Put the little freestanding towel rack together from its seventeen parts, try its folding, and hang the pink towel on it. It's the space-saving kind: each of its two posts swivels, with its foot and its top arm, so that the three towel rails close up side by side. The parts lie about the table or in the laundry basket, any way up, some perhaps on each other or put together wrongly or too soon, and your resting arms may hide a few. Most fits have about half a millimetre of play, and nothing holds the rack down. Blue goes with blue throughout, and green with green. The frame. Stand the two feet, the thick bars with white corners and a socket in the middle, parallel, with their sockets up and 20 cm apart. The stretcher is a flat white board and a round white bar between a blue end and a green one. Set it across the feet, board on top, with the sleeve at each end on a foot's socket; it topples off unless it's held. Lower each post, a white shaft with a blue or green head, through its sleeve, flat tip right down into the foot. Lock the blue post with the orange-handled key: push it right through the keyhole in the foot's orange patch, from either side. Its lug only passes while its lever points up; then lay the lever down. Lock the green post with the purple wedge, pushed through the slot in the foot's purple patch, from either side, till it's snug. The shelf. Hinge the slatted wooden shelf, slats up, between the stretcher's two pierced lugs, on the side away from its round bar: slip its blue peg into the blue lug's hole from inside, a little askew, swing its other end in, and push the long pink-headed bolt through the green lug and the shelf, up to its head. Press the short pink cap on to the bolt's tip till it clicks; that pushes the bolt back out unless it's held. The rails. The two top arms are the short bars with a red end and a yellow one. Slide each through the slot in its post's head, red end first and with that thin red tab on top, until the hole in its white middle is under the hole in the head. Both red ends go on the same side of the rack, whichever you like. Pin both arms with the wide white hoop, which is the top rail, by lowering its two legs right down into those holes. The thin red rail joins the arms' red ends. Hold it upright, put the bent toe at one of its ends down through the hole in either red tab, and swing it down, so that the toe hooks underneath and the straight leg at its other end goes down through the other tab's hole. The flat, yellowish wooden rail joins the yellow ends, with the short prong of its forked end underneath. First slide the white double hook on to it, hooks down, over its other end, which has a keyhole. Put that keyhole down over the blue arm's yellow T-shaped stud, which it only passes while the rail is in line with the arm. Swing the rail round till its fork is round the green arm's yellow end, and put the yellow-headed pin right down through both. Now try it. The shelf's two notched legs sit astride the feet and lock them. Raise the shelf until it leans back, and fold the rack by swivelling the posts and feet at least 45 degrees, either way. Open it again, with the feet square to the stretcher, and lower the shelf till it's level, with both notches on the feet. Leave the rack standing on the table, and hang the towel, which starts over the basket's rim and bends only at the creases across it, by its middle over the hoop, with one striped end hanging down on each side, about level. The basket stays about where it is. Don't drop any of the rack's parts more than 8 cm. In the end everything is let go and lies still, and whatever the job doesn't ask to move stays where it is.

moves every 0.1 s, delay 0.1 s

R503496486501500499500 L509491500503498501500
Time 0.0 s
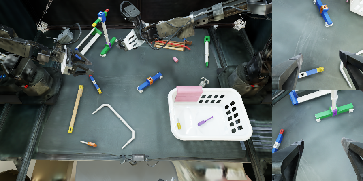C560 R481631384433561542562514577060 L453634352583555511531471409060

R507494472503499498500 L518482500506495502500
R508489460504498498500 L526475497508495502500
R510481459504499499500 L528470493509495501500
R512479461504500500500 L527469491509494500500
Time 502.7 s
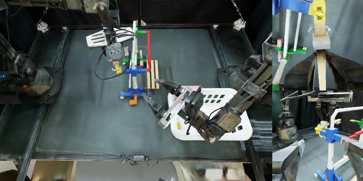C560 R508613316423482562563497578059 L476620354498600502404498472012

L510495502500512499490
L509495502500511499490
L506495501500506499490
L504495501
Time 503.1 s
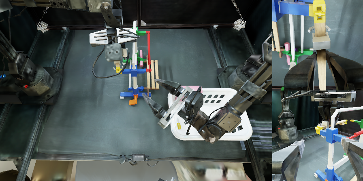C560 R508613316423482562563497578059 L479620354498600502401498486012

L502495500
L502495500
L502495500
L502495500
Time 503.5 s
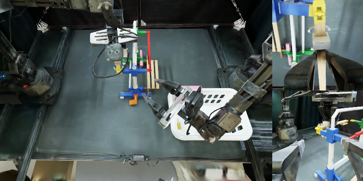C560 R508613316423482562563497578059 L479620355498600502401498487012

L501496500
L500497500
hold
hold
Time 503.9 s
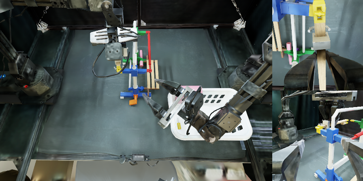C560 R508613316423482562563497578059 L480620355498600502401499487012

hold
L501498500501501499490
L502498500502502499490
L502498500502503498490
L502497499502503498490
L502498498503504499490
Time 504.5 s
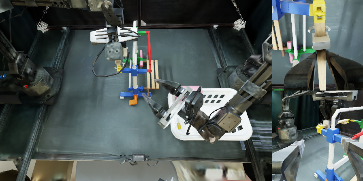C560 R508613316423482562563497578059 L480619356499600504401499489012

L502497497503504499490
L502497496502504499490
L503498497502504499490
L502499498501504499490
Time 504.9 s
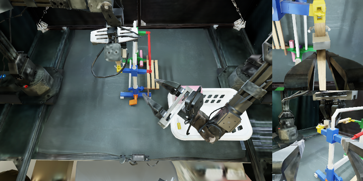C560 R508613316423482562563497578059 L480619356500600506400500492012

L503499497501504499490
L503499497500504499490
L503499497500505500490
L503500497500505500490
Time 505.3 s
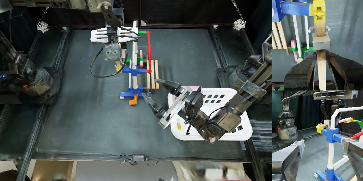C560 R508613316423482562563497578059 L481619356500600507400501496012

L504501497500504500490
L504501497500504500490
L504501498500504500490
L503501497500503500490
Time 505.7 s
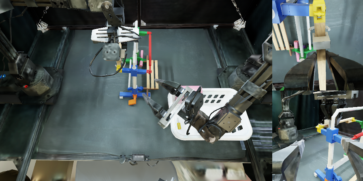C560 R508613316423482562563497578059 L482618356501600507400501501012

L502501497
L502501498
L501501497
L501501497
L500501498
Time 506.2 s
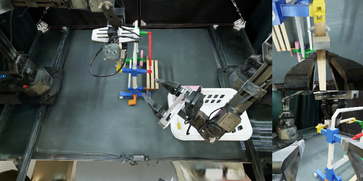C560 R508613316423482562563497578059 L482618355501600507400501502012

hold
hold
hold
hold
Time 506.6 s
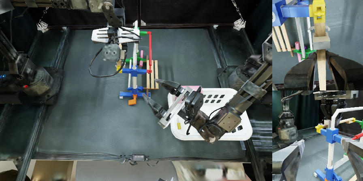C560 R508613316423482562563497578059 L482618355501600507400501503012

L501501500500501500490
L502501500500503500490
hold
hold
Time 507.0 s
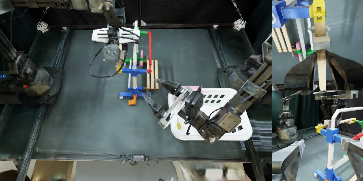C560 R508613316423482562563497578059 L483619355501600507400501505012

hold
hold
L500500500500500500514
L500500500500500500510
L500500500500500500507
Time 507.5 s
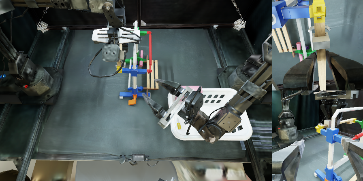C560 R508613316423482562563497578059 L483619355501600507400501505018

hold
hold
hold
hold
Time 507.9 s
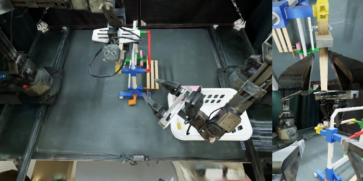C560 R508613316423482562563497578059 L483619355501600507400501505022

R492497493496492501500 L499486500
R484494486493485502500 L499474498
R481491481490481502500 L498466499501496498500
R482489481490480502500 L497466500501492495500
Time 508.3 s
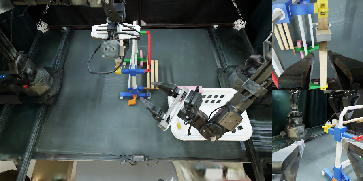C560 R504613313417484553554501584059 L483613355502600507400501505022

R485489478490479502500 L495474503501487491538
R487488477490479501500 L494478506502483487538
R490488475491478500500 L492484506501481486525
R492490474491478499500 L491489506500481487506
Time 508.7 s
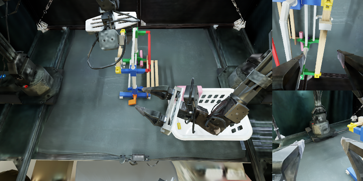C560 R499610304406489532531513594059 L482605356511599509401512488056

R496491473492479497500 L491491507499482487500
R498491473492479497500 L491491506499482486500
R502494472493478495500 L490492506499482485500
R505495473494479494500 L490493506498482486500
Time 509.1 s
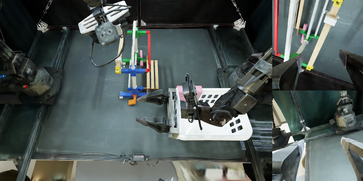C560 R497609294400495507506522597059 L480602357525596513410528466059

R510497473495479493500 L491494506497483485500
R513500474495479492500 L490495505496483485500
R517502477496480490500 L491496506495483485500
R520505478498480489500 L490496505495483485500
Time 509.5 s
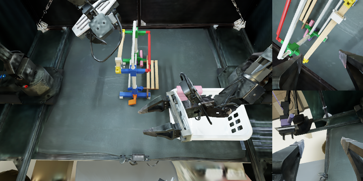C560 R501609284402504481483530594059 L477599359539591515426541447059

R525508481500481488500 L490498504494484486500
R527512484501482486500 L490498504493485485500
R530516489503484485500 L490498503492485485500
R532518493504485484500 L490498503492485485500
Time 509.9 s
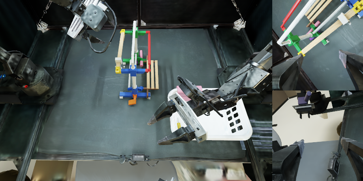C560 R510613277411520459468535588059 L474597360552583517447548430059

R534521497506487483500 L490500503492486485500
R535523501507488482500 L490501502491487485500
R534525506509491481500 L490501501490488485500
R533525510510493481500 L490501501490488485500
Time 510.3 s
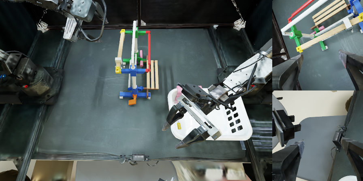C560 R522621276425541448461537585059 L471595360565574519470547417059

R522516507507496487500 L494502501493492490500
R522516510507498487500 L494503499493494490500
R525520514509499484500 L492504499490492488500
R527521520512501482500 L491503498487491486500
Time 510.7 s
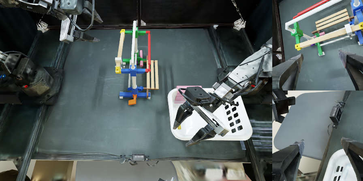C560 R532628279437559450463535586059 L468594360574565519487541410059

R526520523514502482500 L490504498487491486500
R523514523515504483500 L490505498487492486500
R520507522514506484500 L490506496486493486500
R517501521514508486500 L490507495485495486500
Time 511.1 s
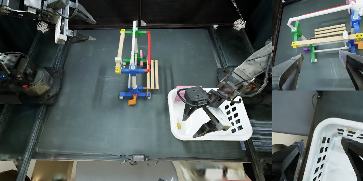C560 R541635289451580464475526593059 L464594359583553517504525403059

R516499521515509487500 L490507494485495486500
R513498522515510489500 L490508494484496487500
R511496521514510492500 L490509494486497489500
R507497514510507495500 L493509496490498493500
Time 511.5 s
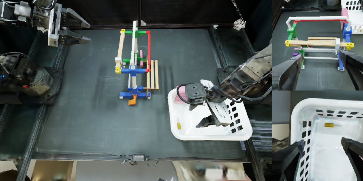C560 R547636298462591486491511599059 L459593357591539513512504401059

R503503507506504497500 L498509499496499497500
R501508502503503498500 L501509500
R500510500502502499500 L502508501
R502511500502501499500 L502507501
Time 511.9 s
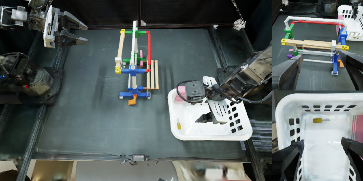C560 R548637302464593496498504600059 L458594356593534511513496401059

R503512500502501499500 L501508501
R503512501502501498500 L501508501
R503511500502501498500 L501507501
R503511501 L501504501
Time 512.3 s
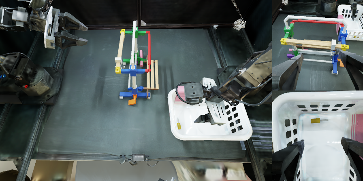C560 R548640303465593498500502600059 L458595356593534511513497401059

R503510501 L501504501
R502507499 L501502501
R502505499
R502503498
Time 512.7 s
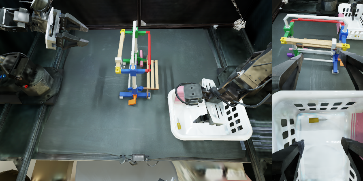C560 R549642304465594499500501600059 L458596356593535512514497401059

R502504498
R502503498
R501502498
R501502498
hold
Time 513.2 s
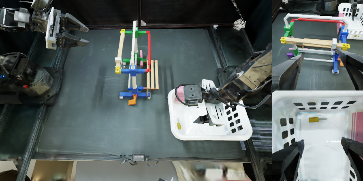C560 R549643304466594500500501600059 L458596356593535512514497401059

hold
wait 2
R494508499497499500500
R490517498492497500500
R487522499492497500500
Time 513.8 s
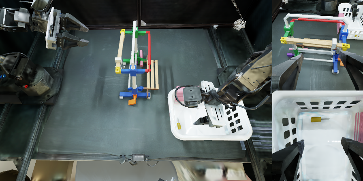C560 R549645302466594496498503600059 L458596356593535512514497401059

R487523502493499500500
R491523502496500500500
R494523503
R496515503
